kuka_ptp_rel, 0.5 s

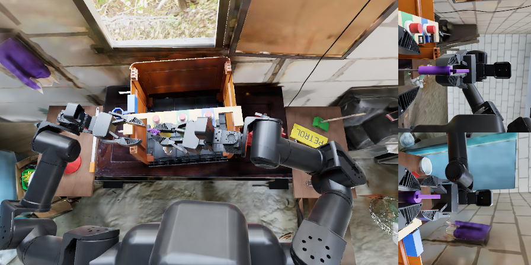R joints -53 -41 52 -135 -73 38 1, 332 134 405, 15 97 -21, 99 -16 -2, 16. L joints -7 62 -6 -107 61 5 -83, 344 192 372, -18 -98 0, -98 18 0, 45. Camera 150 -1 1049, 28 1 -96, 0 -100 -1

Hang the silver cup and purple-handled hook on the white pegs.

R: GRIP(0.0)
L: PTP_REL {A1 -0.82, A2 -1.76, A3 -2.64, A4 -5.19, A5 -0.98, A6 2.13, A7 5.33}
L: GRIP(43.9)
